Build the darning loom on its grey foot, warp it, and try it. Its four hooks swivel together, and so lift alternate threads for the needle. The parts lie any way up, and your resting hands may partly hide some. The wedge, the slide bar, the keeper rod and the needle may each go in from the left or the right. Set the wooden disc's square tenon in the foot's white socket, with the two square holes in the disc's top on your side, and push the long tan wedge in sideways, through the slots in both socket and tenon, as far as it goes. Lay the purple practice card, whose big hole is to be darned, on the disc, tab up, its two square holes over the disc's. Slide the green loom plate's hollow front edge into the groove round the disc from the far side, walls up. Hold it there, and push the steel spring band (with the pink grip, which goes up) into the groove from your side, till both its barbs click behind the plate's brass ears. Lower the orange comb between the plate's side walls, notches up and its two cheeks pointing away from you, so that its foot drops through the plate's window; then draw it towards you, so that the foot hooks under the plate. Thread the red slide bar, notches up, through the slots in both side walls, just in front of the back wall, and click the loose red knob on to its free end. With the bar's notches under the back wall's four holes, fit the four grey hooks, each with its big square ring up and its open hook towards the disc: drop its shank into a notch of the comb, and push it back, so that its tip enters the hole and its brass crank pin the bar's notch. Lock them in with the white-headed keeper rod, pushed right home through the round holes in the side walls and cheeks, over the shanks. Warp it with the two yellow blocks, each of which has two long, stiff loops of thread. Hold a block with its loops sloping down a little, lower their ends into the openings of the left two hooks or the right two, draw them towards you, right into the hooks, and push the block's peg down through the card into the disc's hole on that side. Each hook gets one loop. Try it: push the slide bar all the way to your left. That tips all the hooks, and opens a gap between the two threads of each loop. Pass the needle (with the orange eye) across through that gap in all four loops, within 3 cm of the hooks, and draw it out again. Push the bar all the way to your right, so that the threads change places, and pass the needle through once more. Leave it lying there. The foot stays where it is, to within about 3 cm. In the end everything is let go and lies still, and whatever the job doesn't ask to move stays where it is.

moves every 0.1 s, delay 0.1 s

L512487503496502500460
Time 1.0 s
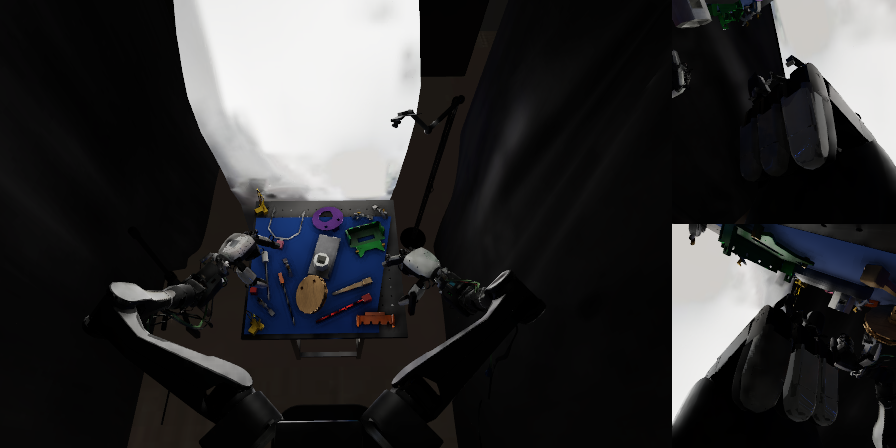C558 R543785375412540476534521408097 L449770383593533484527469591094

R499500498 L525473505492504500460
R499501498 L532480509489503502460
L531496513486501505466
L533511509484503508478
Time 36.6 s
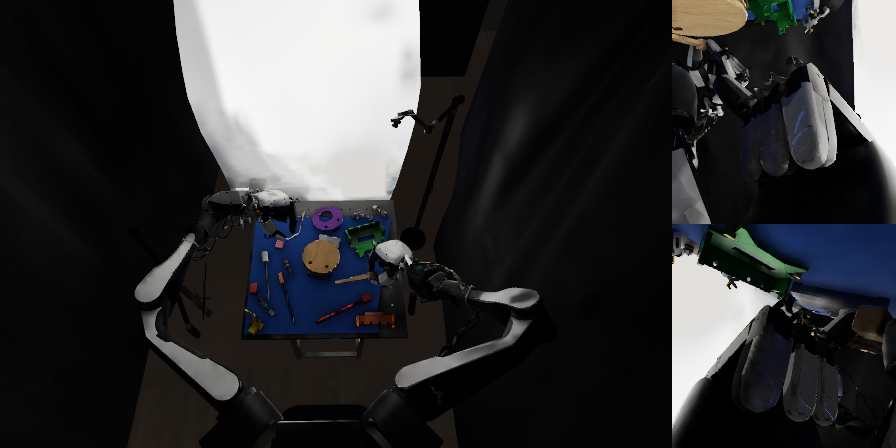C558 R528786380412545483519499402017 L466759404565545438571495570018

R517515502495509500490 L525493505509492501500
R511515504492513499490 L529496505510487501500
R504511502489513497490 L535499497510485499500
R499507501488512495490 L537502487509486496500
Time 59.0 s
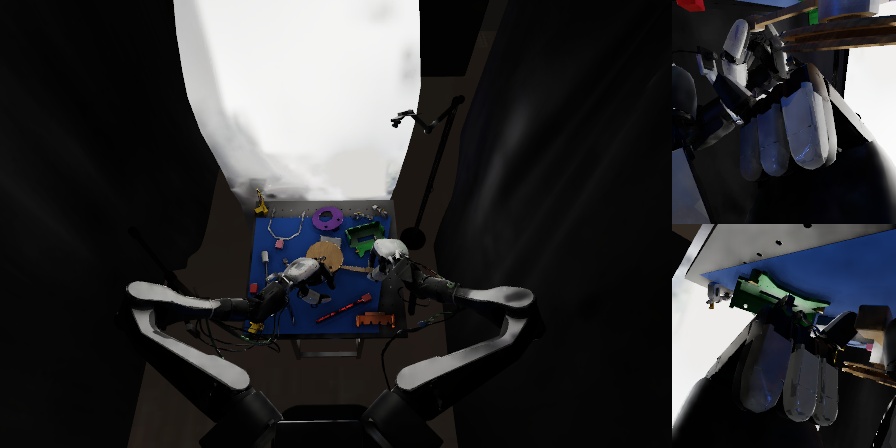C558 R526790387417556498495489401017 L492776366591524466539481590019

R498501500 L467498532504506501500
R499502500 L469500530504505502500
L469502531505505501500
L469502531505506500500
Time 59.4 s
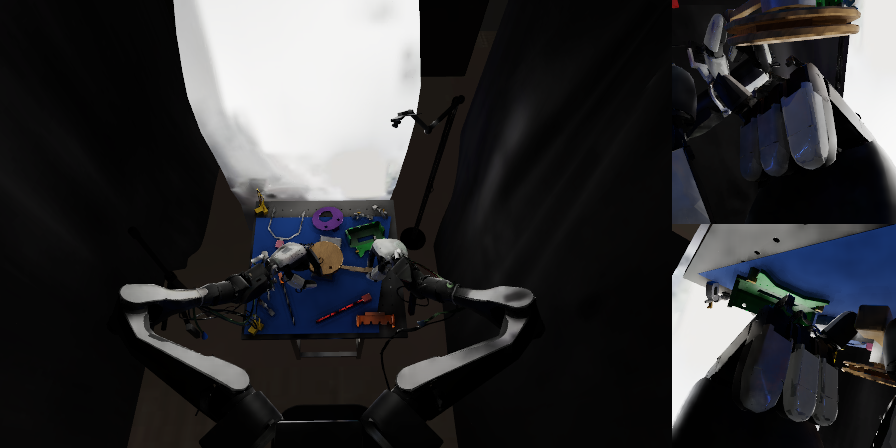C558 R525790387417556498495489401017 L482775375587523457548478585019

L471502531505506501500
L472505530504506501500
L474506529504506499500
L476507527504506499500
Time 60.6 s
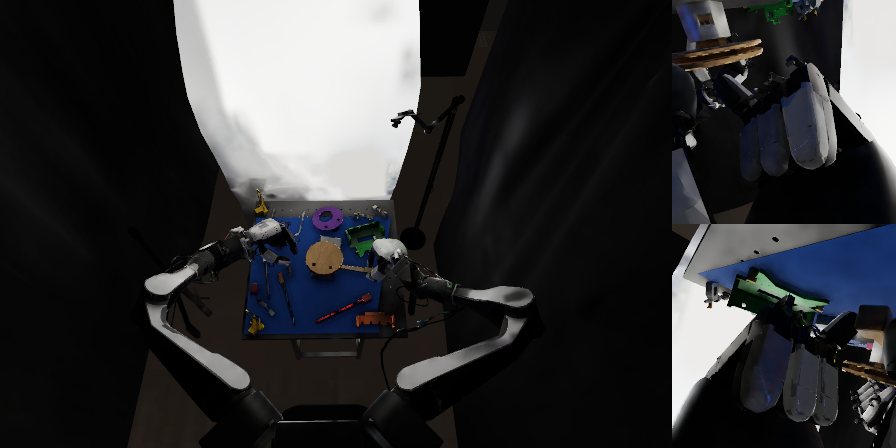C558 R525790387417555498495489401017 L464780395580524445560470574019

L496506504500502500500
L496506504
L497505504
L499503501
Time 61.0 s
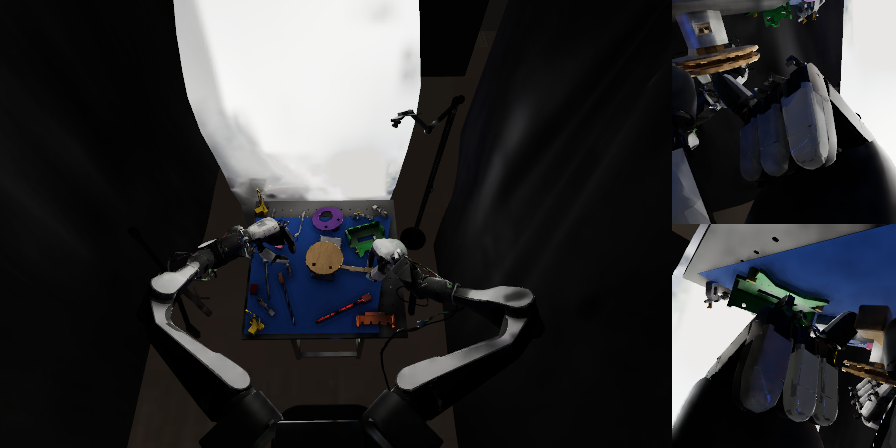C558 R525790387417555498495489401017 L462781396579524444561470573019

hold
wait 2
R500500501
R502500502
R498499503
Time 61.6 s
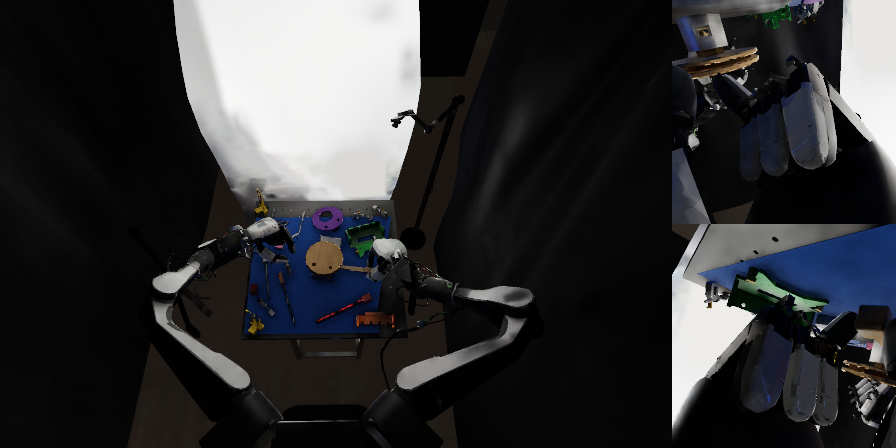C558 R525790387417555498495489401017 L462782396579524444561470573019

R494499504
R490499502
R489499501
R490498501
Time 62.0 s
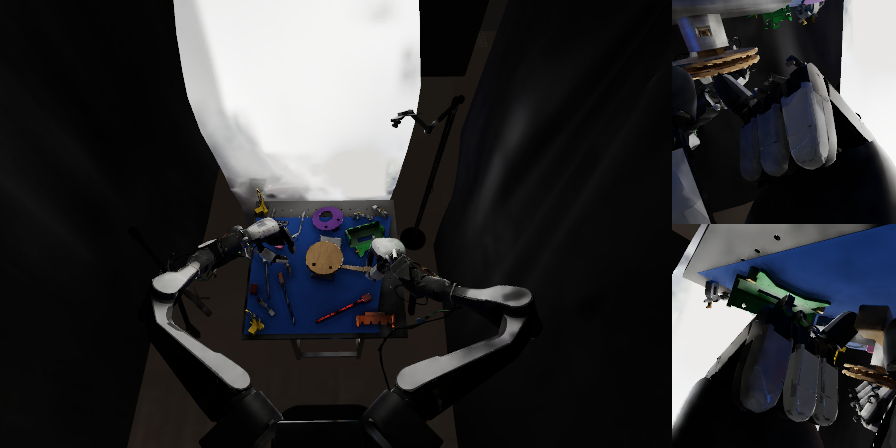C558 R524791388418557499494490401017 L462782396579524443561470573019

R489497501
R487497501
R487497500
R486497500500499503490
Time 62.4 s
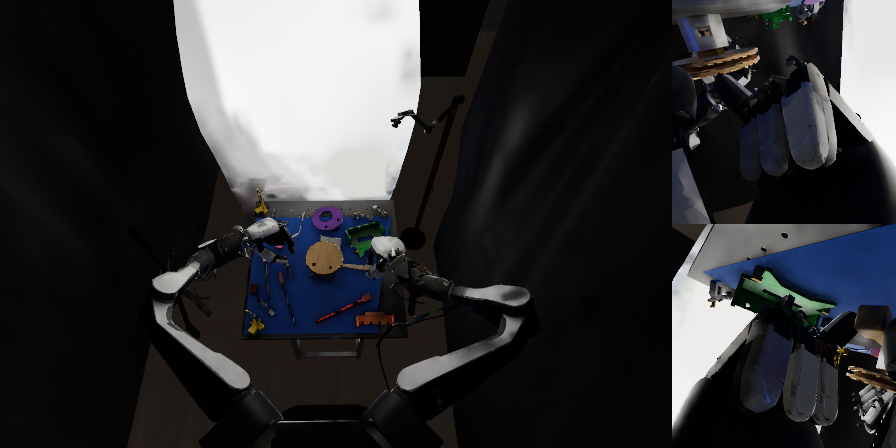C558 R525791389419559500493491401017 L462782396579524443561470573019

R484497499499499503490
R484497498499499504490
R485496497499499504490
R485496496499499504490
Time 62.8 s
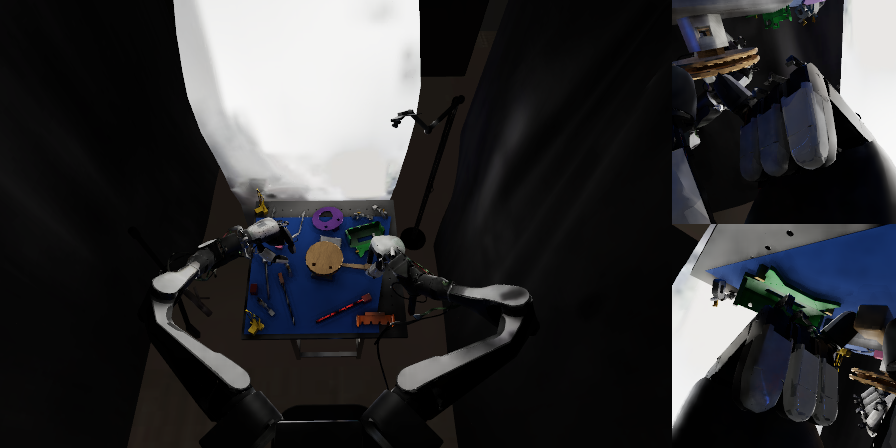C558 R525791390420560501492491401017 L462782396579524443561470573019

R485497496499498504490
R485497496499498504490
R485497496498498504490
R486498495498498504490
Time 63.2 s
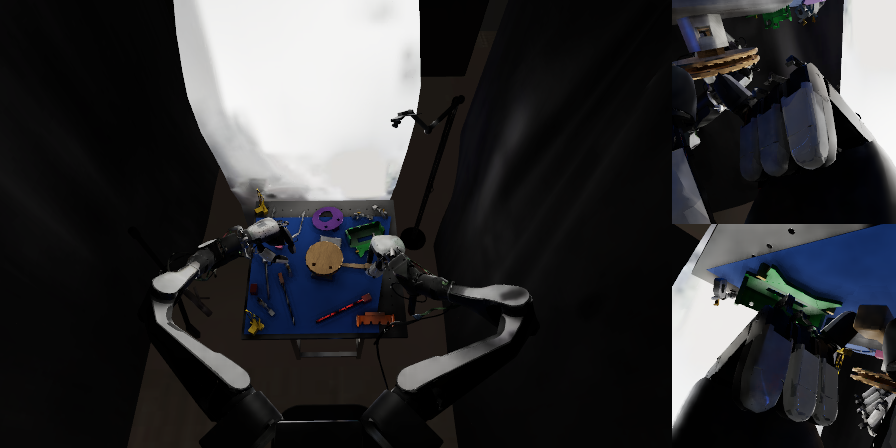C558 R525790391420560502492492401017 L462782396579524443561470573019

R486498495499498504490
R486498495499498504490
R486499494498498504490
R487499494498498504490
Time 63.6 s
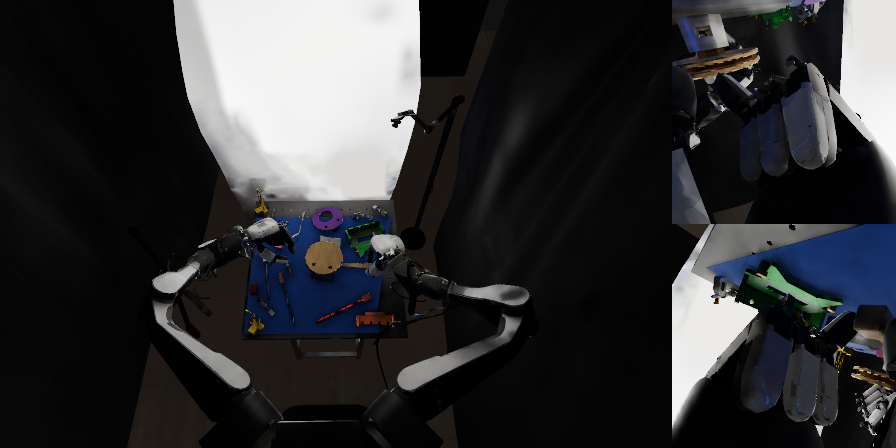C558 R524790391420560502492492401017 L462782396579524443561470573019

R487499494498498504490
R487499494498498503490
R487499494498498503490
R487499494498498503490
